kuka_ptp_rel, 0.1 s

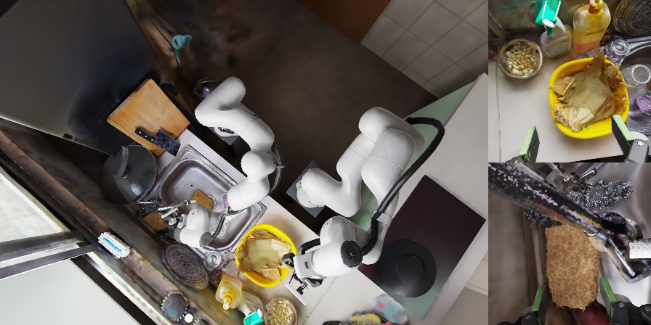R joints -94 -79 115 -111 30 148 131, 641 -186 49, 42 -65 -63, -79 9 -61, 66. L joints 6 -64 7 -161 2 127 10, 346 370 398, 49 0 -87, 3 -100 1, 87. Camera 263 57 1418, -12 -10 -99, -65 76 0

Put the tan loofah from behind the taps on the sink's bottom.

R: PTP_REL {A1 -0.07, A2 -0.09, A3 0.04, A4 0.09, A5 0.05, A6 0.03, A7 0.00}
R: GRIP(66.0)
